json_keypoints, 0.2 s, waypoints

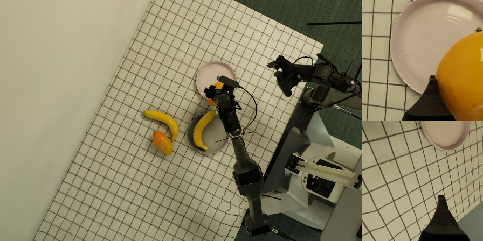R 228 -290 191, 56 -2 -83, 80 -25 55, 46. L 379 -130 96, 17 -36 -92, -98 -6 -16, 62. Camera 433 118 1435, 3 -5 -100, -90 -44 0
{"right": {"points": [160.5, -287.7, 289.6, 201.9, -281.7, 172.4, 254.4, -298.5, 208.6]}, "left": {"points": [358.1, -86.8, 206.0, 338.5, -132.5, 89.4, 419.3, -127.7, 102.7]}}

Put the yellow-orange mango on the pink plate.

{"right": {"points": [160.6, -287.7, 289.7, 201.8, -281.6, 172.3, 254.8, -298.6, 208.9]}, "left": {"points": [350.3, -119.0, 193.7, 336.5, -168.5, 78.8, 411.0, -163.0, 92.6]}}
